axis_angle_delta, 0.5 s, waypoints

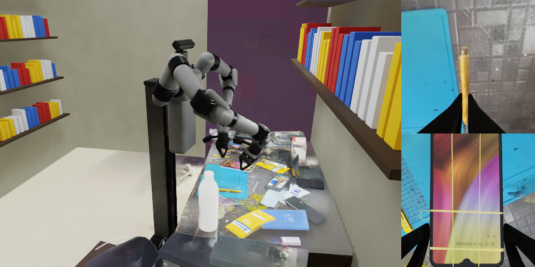R 383 -54 96, -39 12 -91, 23 97 3, 76. L 220 101 54, 2 0 -100, -12 99 0, 5. Base. Camera 651 -1326 725, -34 87 -34, 93 37 0

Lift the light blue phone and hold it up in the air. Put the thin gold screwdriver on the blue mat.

right position: 1.7 0.2 0.8; rotation: -0.04 -0.43 -0.90 3.1; gripper: 3.5
left position: 0.1 -4.6 -1.0; rotation: -0.08 0.03 1.00 4.3; gripper: 0.0
base: 0.0 0.0 0.0
